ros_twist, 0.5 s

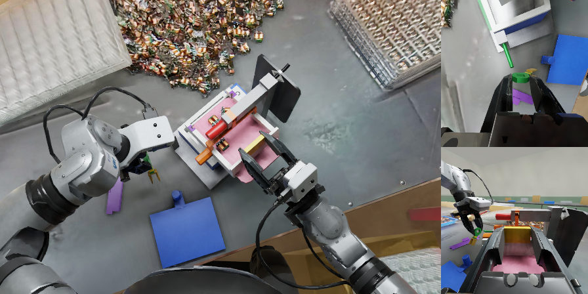R 280 -50 151, 72 67 15, 68 -73 1, 40. L 268 144 82, 8 -25 -96, -93 -37 2, 27. Camera 107 3 718, 28 0 -96, 2 -100 0

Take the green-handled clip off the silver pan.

right_twist: {linear: {x: 0.000, y: 0.000, z: 0.000}, angular: {x: 0.00, y: 0.00, z: 0.00}}
right_gripper: {position: 0.000}
left_twist: {linear: {x: 0.015, y: -0.014, z: 0.002}, angular: {x: 0.03, y: 0.03, z: 0.00}}
left_gripper: {position: 0.000}
